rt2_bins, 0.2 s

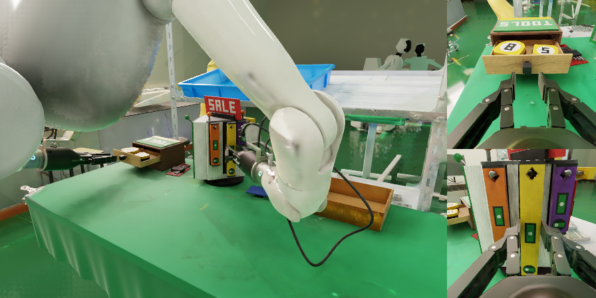R 402 -70 144, 66 75 -1, 75 -66 0, 28. L 255 350 83, 97 -8 -24, -9 -100 -1, 33. Camera -435 -534 422, 82 49 -28, 51 -86 0

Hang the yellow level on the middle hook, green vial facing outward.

0 131 132 128 128 128 128 213 128 128 128 128 128 128 164
